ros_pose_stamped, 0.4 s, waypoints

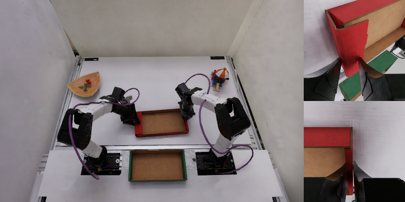R 244 -170 5, 9 0 -100, 8 -100 1, 8. L 211 123 33, 4 -60 -80, 7 -79 60, 35. Camera -181 18 937, 51 1 -86, 0 -100 -1
right_pose: {position: {x: 0.2444, y: -0.1697, z: 0.0045}, orientation: {x: 0.998, y: 0.040, z: 0.047, w: 0.002}}
right_gripper: {position: 0.0083}
left_pose: {position: {x: 0.2115, y: 0.1233, z: 0.0330}, orientation: {x: 0.947, y: 0.040, z: 0.006, w: 0.319}}
left_gripper: {position: 0.0350}

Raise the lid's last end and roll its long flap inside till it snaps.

right_pose: {position: {x: 0.2455, y: -0.1678, z: 0.0045}, orientation: {x: 0.998, y: 0.041, z: 0.050, w: -0.006}}
right_gripper: {position: 0.0000}
left_pose: {position: {x: 0.2211, y: 0.1173, z: 0.0321}, orientation: {x: 0.968, y: 0.048, z: 0.015, w: 0.246}}
left_gripper: {position: 0.0341}
